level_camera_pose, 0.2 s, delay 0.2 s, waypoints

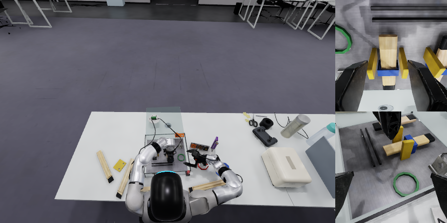R 138 922 398, -83 47 30, 34 0 94, 79. L 27 942 425, -1 100 9, -100 -1 -7, 42. Camera 1027, 1 76 65, 100 -2 0
R534731349417547530534500594079 L507735356499600509400499493042

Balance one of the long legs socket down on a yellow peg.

R538730347422557526530498595060 L497733358505600506401506486042
